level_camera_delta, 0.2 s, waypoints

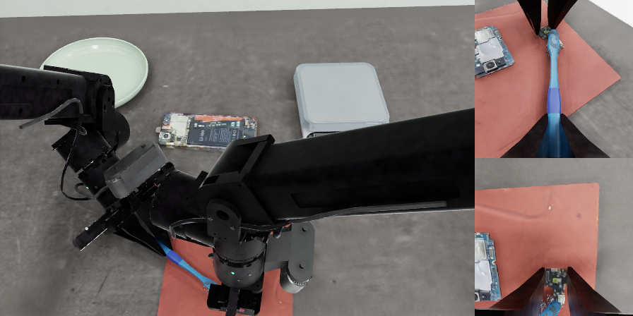R 0 597 257, 0 100 0, -16 0 -99, 19. L -104 592 326, 59 62 -52, -62 -6 -78, 10. Camera 612, 0 78 63, 100 0 0

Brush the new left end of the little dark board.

R500500500500500500495 L502501507500500502490
